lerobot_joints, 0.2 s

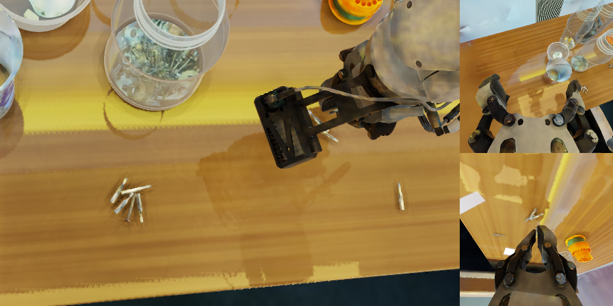R joints -151 94 106 -95 -7 -17 14, 365 -123 40, 1 1 -100, 95 30 1, 3. L joints 109 -80 -121 -134 51 -29 -61, 358 335 218, 79 -24 -57, -27 -96 2, 120. Camera 138 193 847, 21 -23 -95, -5 -97 22
{"right_j1.pos": -151.3, "right_j2.pos": 94.4, "right_j3.pos": 105.9, "right_j4.pos": -94.9, "right_j5.pos": -6.8, "right_j6.pos": -16.9, "right_j7.pos": 14.3, "right_grip.pos": 2, "left_j1.pos": 109.0, "left_j2.pos": -80.5, "left_j3.pos": -121.3, "left_j4.pos": -133.9, "left_j5.pos": 50.9, "left_j6.pos": -28.7, "left_j7.pos": -60.7, "left_grip.pos": 100}

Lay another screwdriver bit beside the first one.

{"right_j1.pos": -149.6, "right_j2.pos": 92.0, "right_j3.pos": 105.8, "right_j4.pos": -101.3, "right_j5.pos": -2.1, "right_j6.pos": -11.9, "right_j7.pos": 16.3, "right_grip.pos": 0, "left_j1.pos": 109.0, "left_j2.pos": -80.5, "left_j3.pos": -121.3, "left_j4.pos": -133.9, "left_j5.pos": 50.9, "left_j6.pos": -28.7, "left_j7.pos": -60.7, "left_grip.pos": 100}
